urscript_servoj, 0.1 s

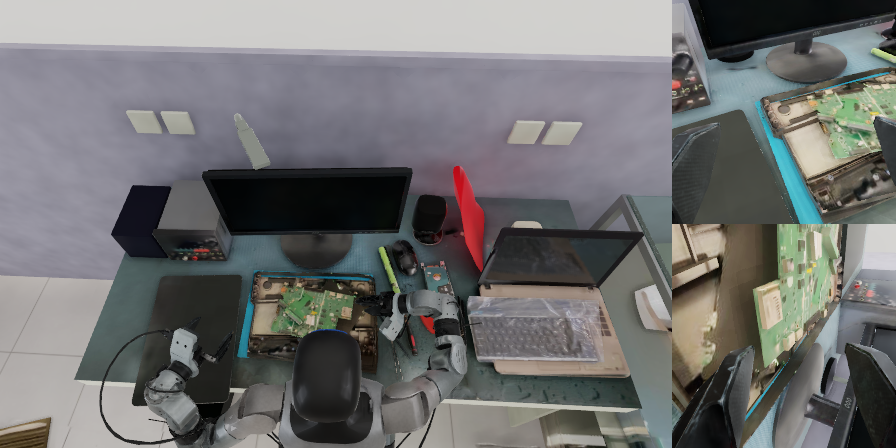R joints -44 -43 17 30 -26 -81 43, 282 -67 77, 10 87 -48, 9 47 88, 50. L joints 14 45 94 -45 -36 80 -79, 163 285 198, 90 -34 -26, -35 -94 -1, 82. Camera -140 -21 1087, 56 3 -83, 5 -100 -1
servoj([-0.7727, -0.7588, 0.3007, 0.5323, -0.4500, -1.4096, 0.7443]) # right
rq_move(101) # right
servoj([0.2484, 0.7902, 1.6444, -0.7895, -0.6338, 1.3998, -1.3843]) # left
rq_move(0) # left

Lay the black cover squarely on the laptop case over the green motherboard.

servoj([-0.4829, -0.8652, 0.1196, 0.2805, -0.3835, -1.2745, 0.6894]) # right
rq_move(100) # right
servoj([0.3491, 0.7112, 1.7426, -0.9792, -0.6171, 1.3660, -1.3234]) # left
rq_move(29) # left
